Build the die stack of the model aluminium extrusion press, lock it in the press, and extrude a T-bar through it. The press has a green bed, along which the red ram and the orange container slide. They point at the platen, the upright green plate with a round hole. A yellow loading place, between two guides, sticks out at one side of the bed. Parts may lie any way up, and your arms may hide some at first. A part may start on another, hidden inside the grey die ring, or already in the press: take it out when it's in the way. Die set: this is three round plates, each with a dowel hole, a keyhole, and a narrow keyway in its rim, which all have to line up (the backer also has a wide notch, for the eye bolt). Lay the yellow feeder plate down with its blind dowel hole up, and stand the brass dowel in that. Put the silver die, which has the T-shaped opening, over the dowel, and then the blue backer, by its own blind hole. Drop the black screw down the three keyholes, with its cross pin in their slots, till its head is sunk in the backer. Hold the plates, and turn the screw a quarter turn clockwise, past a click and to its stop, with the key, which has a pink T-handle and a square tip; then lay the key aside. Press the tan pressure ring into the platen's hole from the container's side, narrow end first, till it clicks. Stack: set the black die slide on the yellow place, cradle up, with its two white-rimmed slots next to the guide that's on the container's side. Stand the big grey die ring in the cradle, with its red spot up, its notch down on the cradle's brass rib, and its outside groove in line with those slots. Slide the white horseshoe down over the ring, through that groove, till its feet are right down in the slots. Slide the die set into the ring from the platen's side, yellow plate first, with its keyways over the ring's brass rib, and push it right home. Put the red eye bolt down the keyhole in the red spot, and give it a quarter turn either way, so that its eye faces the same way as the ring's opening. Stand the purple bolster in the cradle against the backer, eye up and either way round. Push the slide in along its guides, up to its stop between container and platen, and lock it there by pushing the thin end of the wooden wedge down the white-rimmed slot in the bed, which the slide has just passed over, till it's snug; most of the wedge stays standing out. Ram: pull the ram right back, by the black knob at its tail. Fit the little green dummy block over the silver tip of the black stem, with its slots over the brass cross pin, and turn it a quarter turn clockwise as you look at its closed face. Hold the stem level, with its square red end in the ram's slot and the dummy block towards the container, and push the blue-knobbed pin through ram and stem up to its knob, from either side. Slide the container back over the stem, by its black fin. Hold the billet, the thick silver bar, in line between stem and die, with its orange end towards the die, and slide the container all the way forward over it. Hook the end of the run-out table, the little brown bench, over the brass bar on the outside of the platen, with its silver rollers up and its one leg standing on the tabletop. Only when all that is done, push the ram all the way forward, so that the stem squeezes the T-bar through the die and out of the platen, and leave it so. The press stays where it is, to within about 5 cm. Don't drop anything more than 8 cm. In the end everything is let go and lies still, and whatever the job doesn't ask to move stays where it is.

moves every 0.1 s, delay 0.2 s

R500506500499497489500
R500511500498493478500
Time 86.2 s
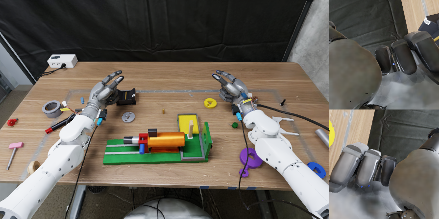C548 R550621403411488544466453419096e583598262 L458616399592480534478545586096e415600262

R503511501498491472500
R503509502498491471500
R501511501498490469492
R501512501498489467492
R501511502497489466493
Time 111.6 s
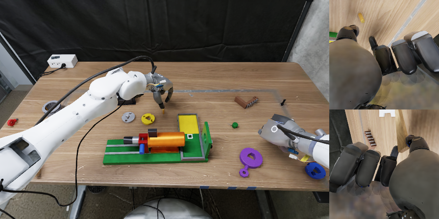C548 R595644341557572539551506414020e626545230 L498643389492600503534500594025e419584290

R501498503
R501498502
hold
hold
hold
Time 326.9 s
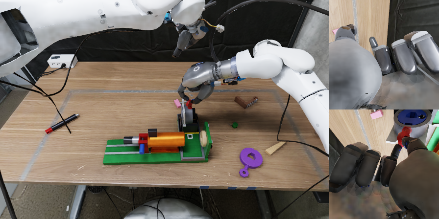C548 R520621370498599513577510437006e590581283 L510585395442576530547502588032e432531317

R507507500513483490500e515479508
R509509499514483490500
R509509500515482491500
R508509499515483492500
R507509498515483494500e523481496
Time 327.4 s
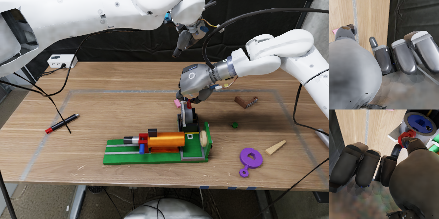C548 R520621371502592539594511469006e594572288 L510585395442576530547502588032e432531317

R507509497515482495500e527477495
R510511497515482495500
R509511498515483496500
R509510498508490497500
R508510497502498497500
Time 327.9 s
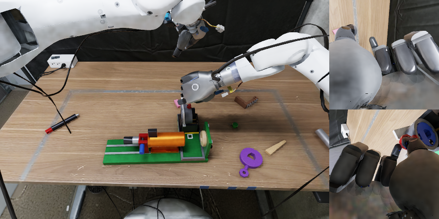C548 R520621371490577563599510504006e602566286 L510585395442576530547502588032e432531317

R507510498499501497500
R506510498
R506510498
R506509498
R506509498
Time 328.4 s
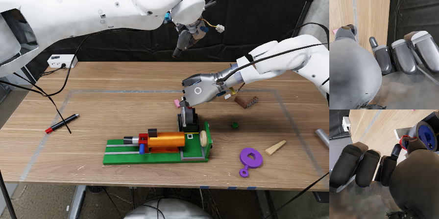C548 R521621371487574566599509510006e604565285 L510585395442576530547502588032e432531317

R506509498
R505507499499504498500
R505505499499507498500
R505503499499507498500
R504501499500507498500
R503501500500505499500
R502501500e503498498
Re503496500
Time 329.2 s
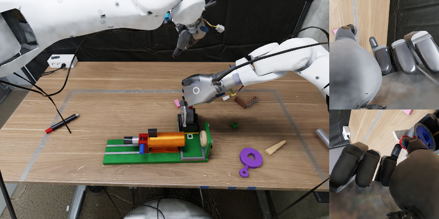C548 R522622371495575566600507499006e604566283 L510585395442576530547502588032e432531317

R503502500
R503502500
R503501500
R503501500
R502501500
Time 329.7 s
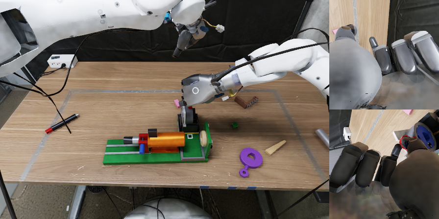C548 R521621371495575566600508499006e605566283 L510585395442576530547502588032e432531317

R502501500
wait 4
R500501500500500500520
R500501500500500500520
R500500500500500500510
R499497501
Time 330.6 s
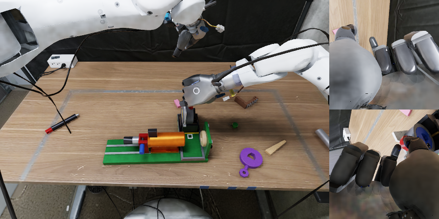C548 R522622371496575566600507498016e605566283 L510585395442576530547502588032e432531317

R499497501
R499497501
R499498501
R499489496
R500480491
R506480489500505501500
